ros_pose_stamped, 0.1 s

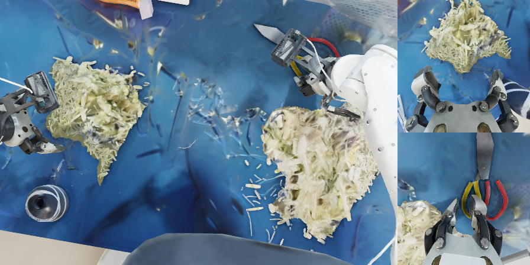R 535 -151 17, 25 36 -90, 88 -47 5, 25. L 339 348 77, 36 -43 -83, -80 -59 -4, 120. Camera 194 20 1053, 17 3 -99, 16 -99 0
right_pose: {position: {x: 0.5350, y: -0.1508, z: 0.0170}, orientation: {x: -0.833, y: -0.506, z: -0.206, w: 0.093}}
right_gripper: {position: 0.0249}
left_pose: {position: {x: 0.3390, y: 0.3475, z: 0.0771}, orientation: {x: 0.850, y: -0.436, z: 0.272, w: 0.116}}
left_gripper: {position: 0.1195}

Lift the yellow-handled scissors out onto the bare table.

right_pose: {position: {x: 0.5359, y: -0.1504, z: 0.0124}, orientation: {x: -0.835, y: -0.504, z: -0.204, w: 0.089}}
right_gripper: {position: 0.0000}
left_pose: {position: {x: 0.3390, y: 0.3477, z: 0.0770}, orientation: {x: 0.850, y: -0.436, z: 0.272, w: 0.116}}
left_gripper: {position: 0.1202}
